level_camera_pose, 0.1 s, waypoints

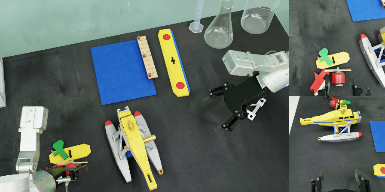R 159 708 393, -70 69 -18, -25 -1 97, 69. L -174 761 278, 12 84 53, 99 -16 4, 46. Camera 821, 0 85 53, 100 0 0
R540677348430569482475499597069 L457690319512584553599484504046

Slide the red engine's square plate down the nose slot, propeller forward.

R540677348430569482475499597071 L457691320505585552600492504046
